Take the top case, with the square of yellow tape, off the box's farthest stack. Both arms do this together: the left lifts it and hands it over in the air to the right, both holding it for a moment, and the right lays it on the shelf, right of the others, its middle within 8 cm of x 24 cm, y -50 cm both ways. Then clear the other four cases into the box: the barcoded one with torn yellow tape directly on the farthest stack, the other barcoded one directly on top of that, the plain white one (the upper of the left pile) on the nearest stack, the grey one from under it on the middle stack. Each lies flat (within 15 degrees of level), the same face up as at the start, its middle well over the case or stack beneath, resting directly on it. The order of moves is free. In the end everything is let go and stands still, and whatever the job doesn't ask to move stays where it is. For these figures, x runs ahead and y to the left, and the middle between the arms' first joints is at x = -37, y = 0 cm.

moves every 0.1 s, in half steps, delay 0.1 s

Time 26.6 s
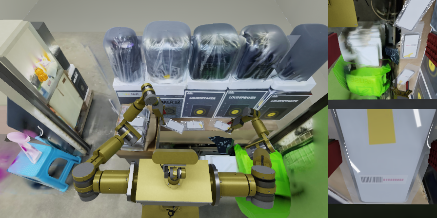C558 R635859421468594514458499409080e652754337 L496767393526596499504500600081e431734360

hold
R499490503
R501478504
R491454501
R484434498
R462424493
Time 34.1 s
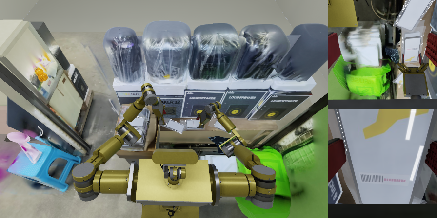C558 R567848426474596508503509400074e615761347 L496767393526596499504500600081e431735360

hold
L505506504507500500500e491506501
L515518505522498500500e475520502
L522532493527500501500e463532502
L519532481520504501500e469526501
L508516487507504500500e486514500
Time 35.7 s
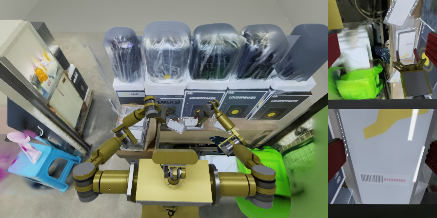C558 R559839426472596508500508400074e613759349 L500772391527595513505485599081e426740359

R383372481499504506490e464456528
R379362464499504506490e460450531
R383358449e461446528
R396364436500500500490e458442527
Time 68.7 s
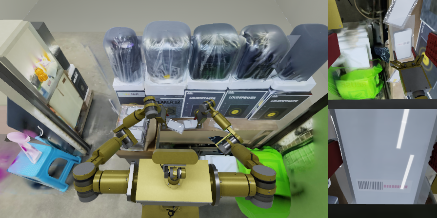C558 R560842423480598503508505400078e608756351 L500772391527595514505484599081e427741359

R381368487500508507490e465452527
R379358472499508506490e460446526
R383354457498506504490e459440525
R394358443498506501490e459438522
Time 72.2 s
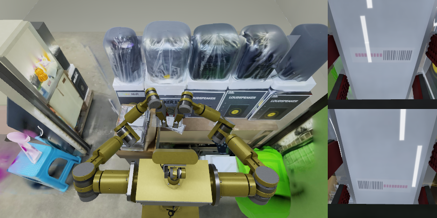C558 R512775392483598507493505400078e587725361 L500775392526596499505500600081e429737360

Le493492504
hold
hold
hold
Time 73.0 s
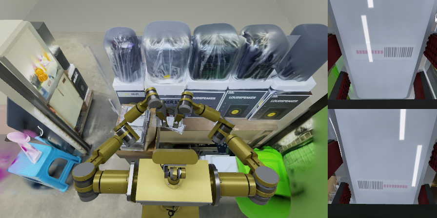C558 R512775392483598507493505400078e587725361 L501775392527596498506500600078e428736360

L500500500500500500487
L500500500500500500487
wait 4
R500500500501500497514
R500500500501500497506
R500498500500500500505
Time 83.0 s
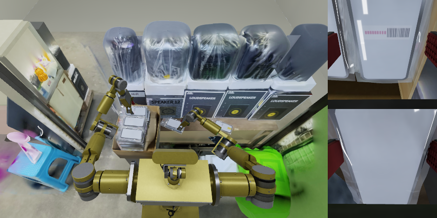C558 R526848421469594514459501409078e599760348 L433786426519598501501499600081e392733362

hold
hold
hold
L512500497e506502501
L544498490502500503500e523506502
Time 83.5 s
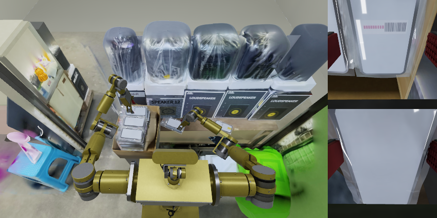C558 R526847421469594514460501409078e601760349 L434785426519598501501499600081e393732363

L587496479505502504500e544512505
L627494465507504503500e564514503
L655488449508504502500e578516502
L673480433509506499500e587514498
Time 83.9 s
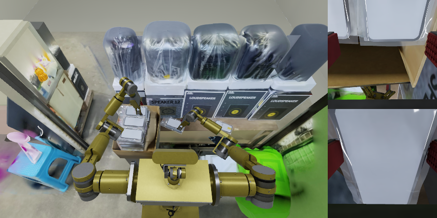C558 R526847421469594514460501409078e601760349 L455784421518598504501495600081e403734363

L678472418511506495500e591512493
L671466408512506492500e589512487
L655464404511506491500e583508484
L629464409508506490500e571504485
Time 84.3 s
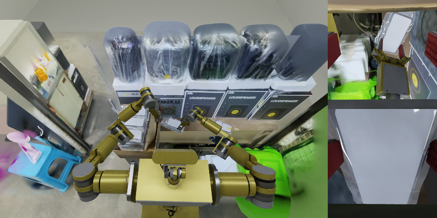C558 R526847421469594514460501409078e601760349 L491778403521597511503488599081e420737361

L595468426505504490500e553502487
L556480454503502493500e532502491
L523492480e507494500
L507498496e487486509
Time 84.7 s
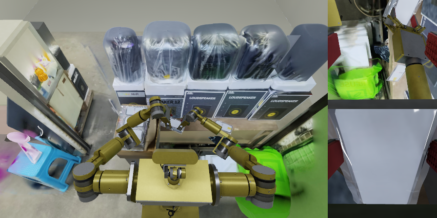C558 R526847421469594514460501409078e601760349 L508772390527595514505484599081e432739358

Le480486513
Le480486513
Le479486511
R500490500
R500480500
R498476501
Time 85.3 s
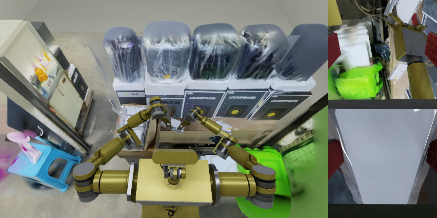C558 R527846421470594515459501409078e601760349 L508772390527595514505484599081e433739358

R498476501
R500486500
hold
hold
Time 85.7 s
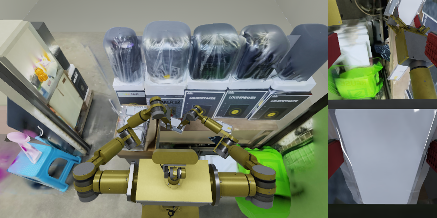C558 R526842422470594515459501409078e601759350 L508772390527595514505484599081e433739358

hold
R493484497e499496503
R476434489498496504490e502482511
R459374474495490508490e504466521
R453328454497484509490e507452529
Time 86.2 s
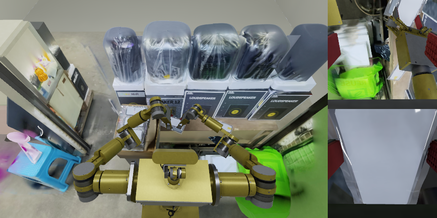C558 R524833419468594512462499408078e602756352 L508772390527595514505484599081e433739358

R461304432500476507490e508442531
R479302416501472502490e506436532
R502320408503470498490e504434528
R519350411507470493490e505442523
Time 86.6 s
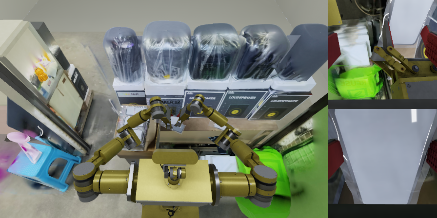C558 R517794403464593504478496402078e603744357 L508772390527595514505484599081e433739358

R526390430509476492490e504452517
R519436459507486496490e502470511
R507476486e502490503
R502496499
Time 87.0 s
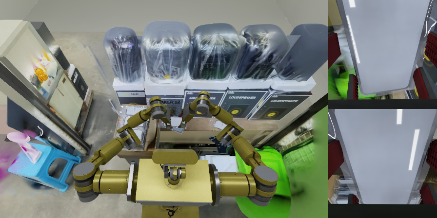C558 R521774390467594504493501400078e604736361 L508772390527595514505484599081e433739358

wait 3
L499504503
L501504504
L501504504497500499500
L501504504
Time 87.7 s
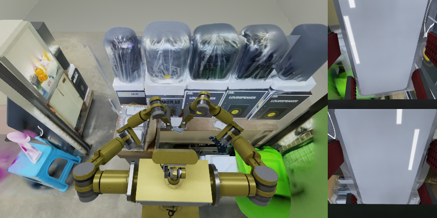C558 R521774390467594504493501400078e604736361 L508772390527595514505484599081e433739358

L501504504
L501504502
L499502503
L499502503496500498500
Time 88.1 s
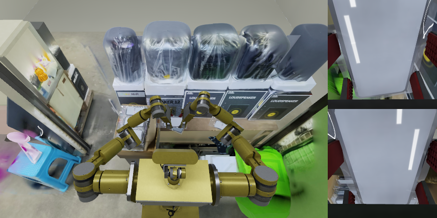C558 R521774390467594504493501400078e604736361 L508773391527595513504485599081e433739358

L499502503494500499500
L501502504494500502500
hold
L500502500493500500500
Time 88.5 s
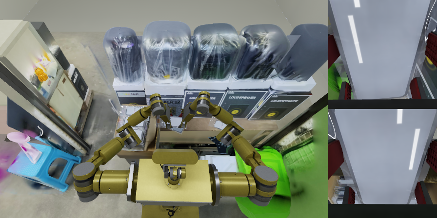C558 R521774390467594504492501400078e604736361 L508774391527596509504489599081e433738358

L500504500490502499500
L500504500488502500500
L500504500488500500500e492476510
L500504500490500499500e490478511
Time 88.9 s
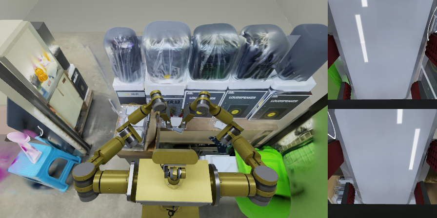C558 R521774390467594504492501400078e604736361 L508775391527596502505497600081e433736359

L495502503
hold
hold
hold
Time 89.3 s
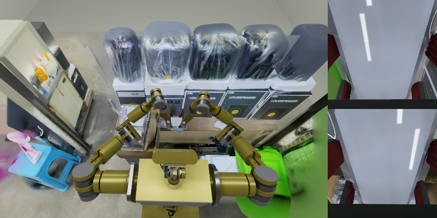C558 R521774390467594504492501400078e604736361 L508775391527596499505500600081e432734360

L500500500501500502483
L500500500500500500483
L500500500500500500486
L500500500500500500487
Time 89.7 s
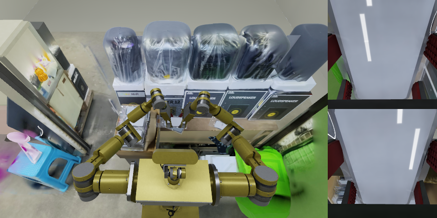C558 R521774391467594504492501400078e604736361 L508775391527596499505500600078e432734360

L500500500500500500487
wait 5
R500500500500500500514
R500498500500500500506
R500500500500500500505
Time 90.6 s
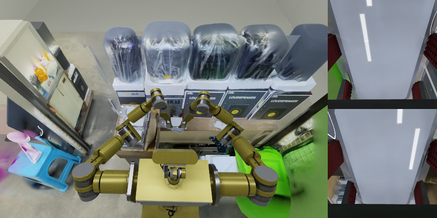C558 R521774391467594504492501400079e604736361 L508775391527596499505500600078e432734360

hold
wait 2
R504490499
R506482498
R514470500
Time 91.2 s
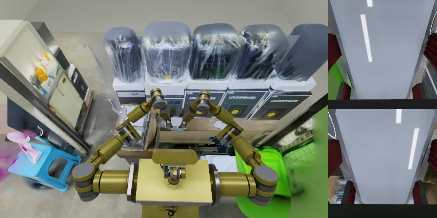C558 R522773390467594503492501400080e604735361 L508775391527596499506500600078e432734360

R522462500e520466509
R514476503e517474508
R507494503
hold
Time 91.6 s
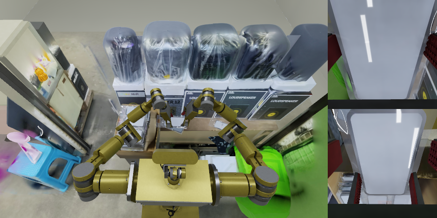C558 R525767390467594504492501400080e607731362 L508775391527596499506500600078e432734360

hold
L492502503e491504501
L464512507498498497490e467518505
L425526513497498495490e429538505
L387538514495498496490e400552503
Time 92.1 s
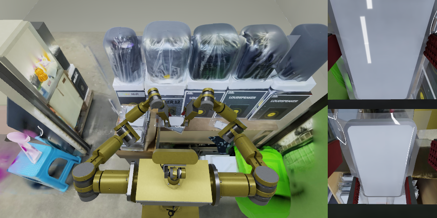C558 R525767390467594504492501400080e607731362 L503777393529596499504500600078e426736360

L360544508495496496490e374558494
L339548498e355560480
L323548481e346556464
L322542465502502503490e345544453
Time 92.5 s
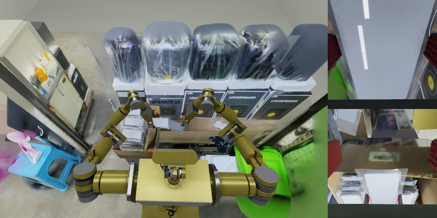C558 R525767390467594504492501400080e607731362 L473785393531595497503503600078e401747358

L328534452504504507490e354530445
L345526446505504511490e371516441
L371520445503504512490e393504446
L403512453501506509490e421498456
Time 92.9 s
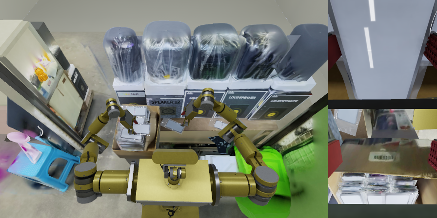C558 R525767390467594504492501400080e607731362 L439792383526597499505500600078e373753348

L443506471502504506490e453498471
L478502488e481498489
L496500498
hold
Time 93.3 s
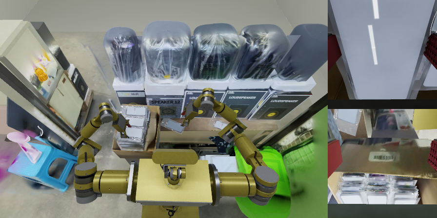C558 R525767390467594504492501400080e607731362 L429793378522597499508499600078e363753342

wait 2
R495508508500502500500e499506498
R484534527499508506500e496526493
R472568552498518511500e497554485
R468606571499524513500e495576474
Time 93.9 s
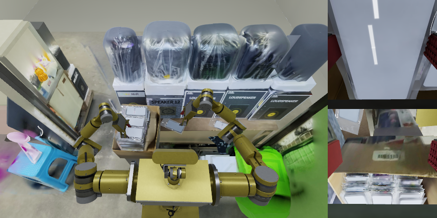C558 R522772395465593505487501401080e606735361 L429793378522597499508499600078e363753342

R472640582500528512500e493592464
R487670583503528508500e491604453
R502688573507526503500e491606442
R515698552509522499500e492602433
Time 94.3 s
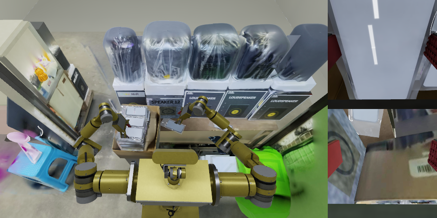C558 R518802413460590516467502406080e605753353 L429793378522597499508499600078e363753342

R525698531509516496500e492594429
R530684509509512492500e490580430
R526656493508506490500e490564437
R520616482507502493500e494546451
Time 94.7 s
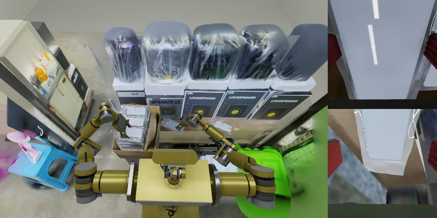C558 R523841420465590528457511410080e603771339 L429793378522597499508499600078e363753342

R512570485e498528468
R506528491e498510489
R501506497
hold
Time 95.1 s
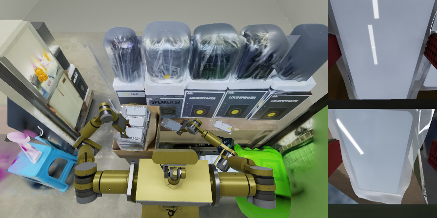C558 R526854417468590529457514411080e603777333 L429793378522597499508499600078e363753342

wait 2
R499506506497498499500e494492509
R497518514494498502500e486482519
R495518518e486482519
R497508509e492490510
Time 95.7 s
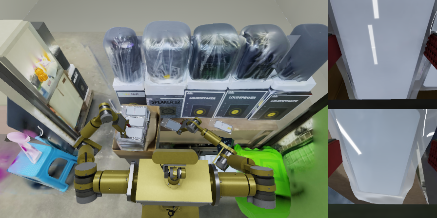C558 R525856419467590527458512410080e601776335 L429793378522597499508499600078e363753342

hold
hold
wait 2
R502504499498500501500 L500502500
R502508499497500502500
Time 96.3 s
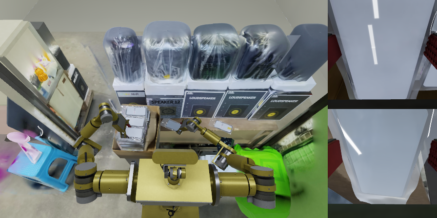C558 R525857420467590527458511410080e601775336 L429793378522597499508499600078e363753342

R501510502496500501500 L499502498
R501508502 L499502498
Re513490513
R501502502498500501500e517486515 L500504500
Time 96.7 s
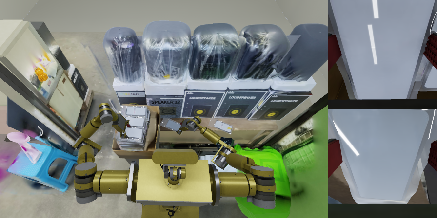C558 R524858420466591525458509410080e600773337 L429793378522597499508500600078e363753342

R507502507 L500504500
R504500507498500501500 L500504500e511512498
Le513514498
R502500503 L503504501
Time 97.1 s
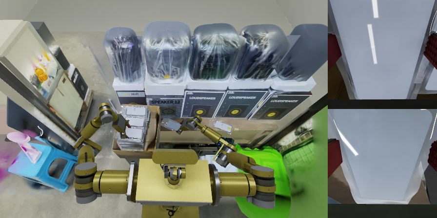C558 R525858421465591524458507410080e602771340 L428794378522598499507500600078e364754342

R502502503498500501500 L500504500
R501500504497498502500e505482518 L499504498
R502500503e506482517
R503500505497498499500 L500504500
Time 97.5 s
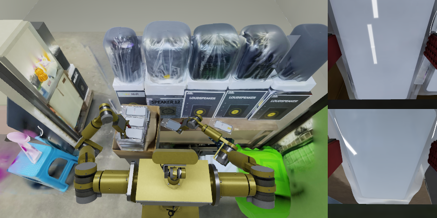C558 R525858422464591522458505410080e602769341 L429795378522598498508500600078e365755341

R502502503 L500506500
R501500504497498502500 L500506500e512514497
R502500503 L500504500e513514498
R502498506497498502500 L503504501
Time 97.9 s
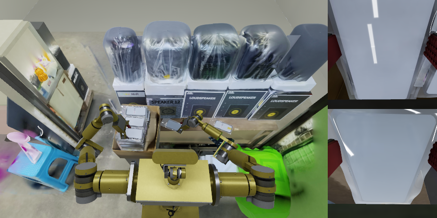C558 R526859422463591519459503409080e602767343 L428796378522598499507500600078e365757341

hold
R501500504496498501500 L500504500
R499502503e495478518 L500506500
R501498504 L499504498
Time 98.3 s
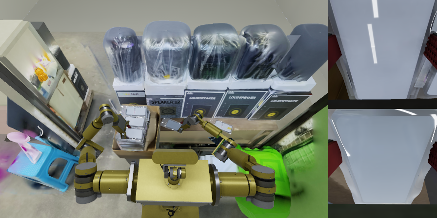C558 R526859422462591516461500408080e601764345 L428796378522598499508500600078e366757341

R504500502 Le509508499
Le510508501
hold
hold
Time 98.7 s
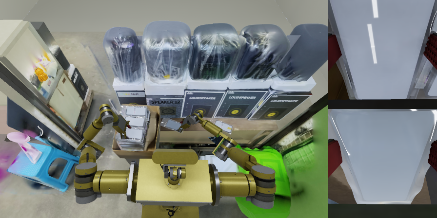C558 R526859423462591516461500408080e601763347 L428797378522598499507500600078e367759340

hold
R499500498500500500484 L498500501500500500514
R500500500500500500484 L498500501500500500506
R500502500500500500486 L500500500500500500505
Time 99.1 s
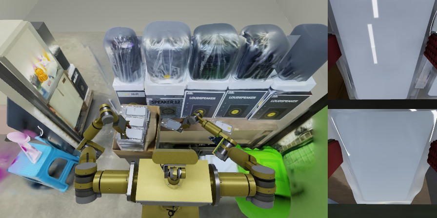C558 R526859423462591516461500408079e601763347 L428797378522598499508500600079e367759340

R500500500500500500487
R500500500500500500487
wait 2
L500494500
L500490500
